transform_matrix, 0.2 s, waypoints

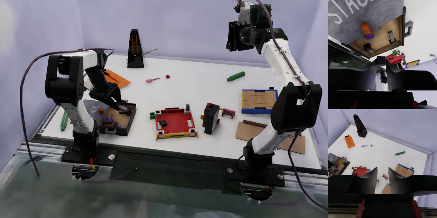R 329 -191 346, 84 39 -37, 43 -90 1, 34. L 207 249 97, 15 -20 -97, 91 -36 22, 26. Camera -714 -79 863, 77 11 -63, 14 -99 0
right matrix: 0.335 0.428 0.839 0.329 0.168 -0.904 0.394 -0.191 0.927 0.009 -0.375 0.346; gripper: 0.034
left matrix: 0.394 0.906 0.154 0.207 0.911 -0.362 -0.199 0.249 -0.124 0.218 -0.968 0.097; gripper: 0.026

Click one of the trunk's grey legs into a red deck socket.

right matrix: 0.337 0.428 0.839 0.329 0.169 -0.904 0.394 -0.191 0.926 0.009 -0.377 0.346; gripper: 0.035
left matrix: 0.623 0.734 0.272 0.220 0.778 -0.543 -0.316 0.235 -0.084 0.408 -0.909 0.128; gripper: 0.010
